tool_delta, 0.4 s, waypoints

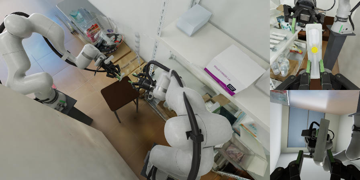R -22 946 471, -82 26 50, -49 13 -86, 55. L -114 986 502, 74 26 -62, -60 -15 -79, 20. Camera 1938, 0 93 37, 100 0 0

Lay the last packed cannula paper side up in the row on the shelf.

R457511504510485519499 L548493502505530515480
